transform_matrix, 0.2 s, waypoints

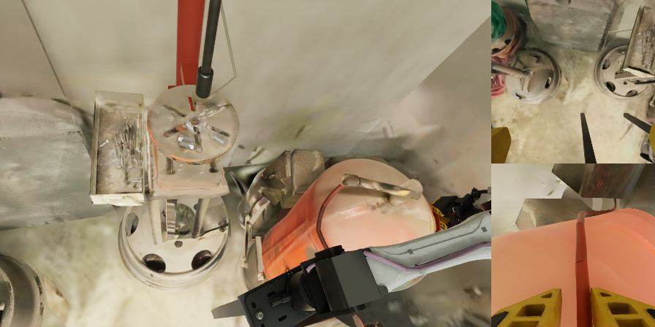R 9 -714 -103, 54 -2 -84, -82 -23 -52, 19. L 280 278 316, 47 2 -88, 2 -100 -1, 94. Camera 48 -12 567, 33 -36 -87, -42 -88 21
right matrix: 0.186 -0.819 0.543 0.009 -0.972 -0.235 -0.022 -0.714 0.146 -0.524 -0.839 -0.103; gripper: 0.019
left matrix: 0.884 0.020 0.468 0.280 0.015 -1.000 0.015 0.278 0.468 -0.007 -0.884 0.316; gripper: 0.094

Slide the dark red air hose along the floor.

right matrix: 0.152 -0.811 0.565 0.004 -0.983 -0.186 -0.003 -0.708 0.108 -0.555 -0.825 -0.106; gripper: 0.018
left matrix: 0.884 0.020 0.468 0.280 0.015 -1.000 0.015 0.278 0.468 -0.006 -0.884 0.316
